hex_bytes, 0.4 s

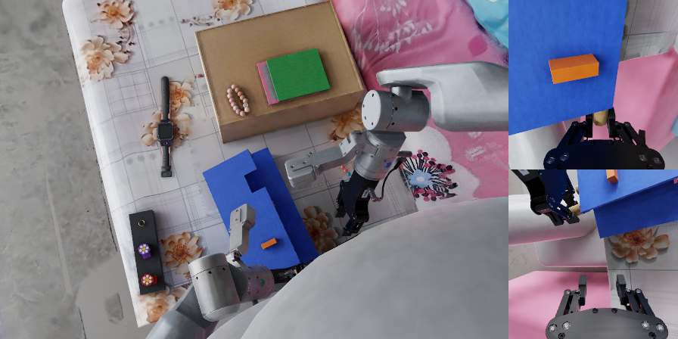R 166 868 142, -17 85 -49, -14 47 87, 36. L 89 931 43, 58 81 10, 75 -58 33, 17. Camera 1026, 0 96 26, 100 0 0

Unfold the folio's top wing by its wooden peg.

829780868802937B5B80579B74953F6B2801830FFF
